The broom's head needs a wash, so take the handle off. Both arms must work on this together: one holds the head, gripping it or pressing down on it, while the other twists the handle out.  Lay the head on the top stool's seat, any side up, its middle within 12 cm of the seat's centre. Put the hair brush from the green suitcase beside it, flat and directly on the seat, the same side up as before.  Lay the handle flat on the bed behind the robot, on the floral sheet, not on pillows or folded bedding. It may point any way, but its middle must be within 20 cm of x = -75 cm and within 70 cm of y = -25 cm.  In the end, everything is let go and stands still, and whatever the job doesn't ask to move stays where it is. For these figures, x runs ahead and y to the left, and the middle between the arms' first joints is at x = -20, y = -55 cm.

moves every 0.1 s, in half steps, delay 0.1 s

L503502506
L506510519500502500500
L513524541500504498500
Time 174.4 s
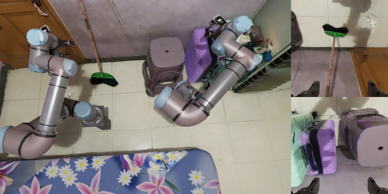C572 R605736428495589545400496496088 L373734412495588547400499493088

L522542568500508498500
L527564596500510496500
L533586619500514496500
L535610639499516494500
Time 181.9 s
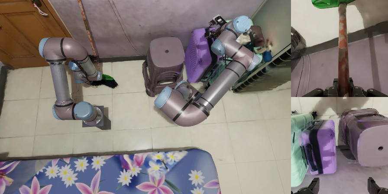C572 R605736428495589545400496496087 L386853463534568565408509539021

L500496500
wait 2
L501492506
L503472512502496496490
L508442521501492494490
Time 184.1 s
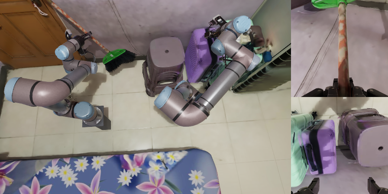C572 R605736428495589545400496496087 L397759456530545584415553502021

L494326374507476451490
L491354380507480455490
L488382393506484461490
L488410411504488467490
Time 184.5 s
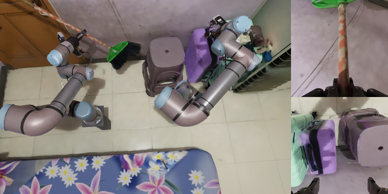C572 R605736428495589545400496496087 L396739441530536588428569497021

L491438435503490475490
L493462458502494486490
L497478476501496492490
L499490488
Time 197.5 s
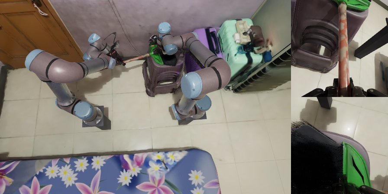C572 R526803436500600501405500469000 L455814422560576475525452416021

R504506496 L501484490434500485490
R504506496 L499484490434500485490
R504506496 L499484490434500483490
R504506496 L499486492434500483490
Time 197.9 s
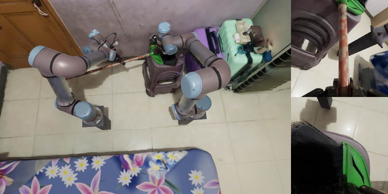C572 R526803436500600501405500469000 L456812420564562455520430432021

R504506496 L499488492436500481490
R504506496 L499488492436500481490
R504506496 L499490494436500481490
R504506496 L499490494436498481490
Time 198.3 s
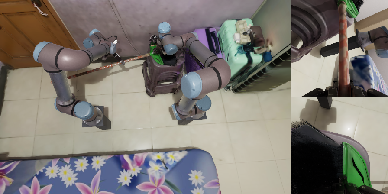C572 R526803436500600501405500469000 L455810419568543441514413453021

R504506496 L500490496436498481490
R504506496 L500490496436498481490
R504506496 L498490498436498481490
R504506496 L496490498435500479490
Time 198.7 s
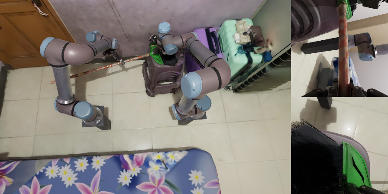C572 R526803436500600501405500469000 L455809419571521432507403477021

R504506496 L494490499435500479490
R503506494 L494492499450500485490
R504506496 L494494499465498490490
R504506496 L494496499479498494490
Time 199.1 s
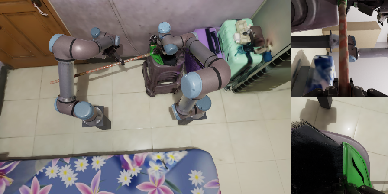C572 R526803436500600501405500469000 L454808418571499430499400501021

R504506496 L494500499490498497490
R504506496 L492502497
R504506496 L492502497
R503506494 L492502497
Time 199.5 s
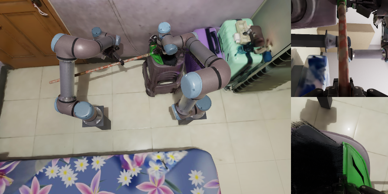C572 R526803436500600501405500469000 L453807419572495431497400505021

R504506496 L491502495
R504506496 L491502495
R504506496 L493502495
R504506496 L496502496
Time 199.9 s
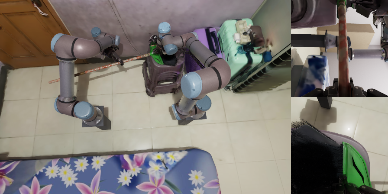C572 R526803436500600501405500469000 L453808418572495431497400505021

R504506496 L498502496
R504506496
R504506496
R503506494
R504506496
R504506496
R504506496
R504506496
R504506496
R504506496
R504506496
R503506494
R504506496 L490500497
R504506496 L477500494
R504506496 L467500490
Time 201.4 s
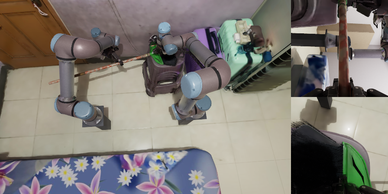C572 R526803436500600501405500469000 L452808418572495430498400505021

R504506496 L459500488
R504506496 L454500487
R503506494 L452500487
R504506496 L463500490
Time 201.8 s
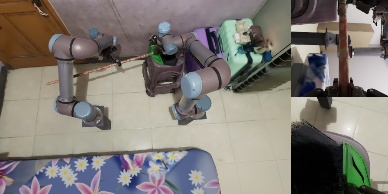C572 R526803436500600501405500469000 L447808416572495430498400505021

R504494496 L469494489506500501490
R504482496 L473486491513500505490
R503472494 L475480491519500506490
R502460496 L475478491523500508490
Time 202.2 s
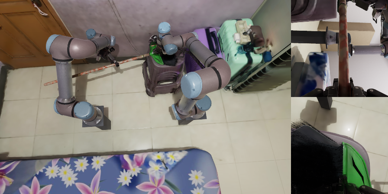C572 R527802435500600500405500469000 L443807415572497430499400502021

R502452498 L473476491525500507490
R504450500500500500522 L477472488525500509490
R506448499500500500522 L479470488527500509490
R508448499500500500522 L483468488527500509490
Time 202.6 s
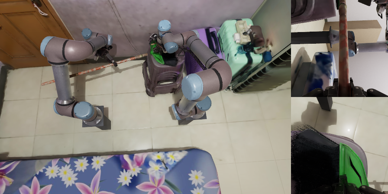C572 R527797435500600500405500469001 L440804413571507430502400492021

R510448501500500500522 L485466488527500509490
R510452501500500500508 L487468487525500507490
R510454501500500500522 L489468487525498507490
R510452501500500500522 L491466487525498507490
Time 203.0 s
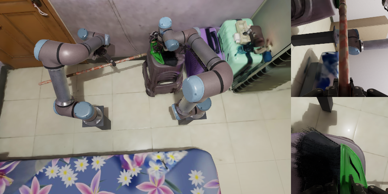C572 R528791435500600500405500469022 L439800412571517431505402481021

R510452499500500500521 L491466487527498509490
R510450499500500500521 L491464487527500509490
R510454499500500500507 L493466487527500507490
R508464499 L495476490519500506490
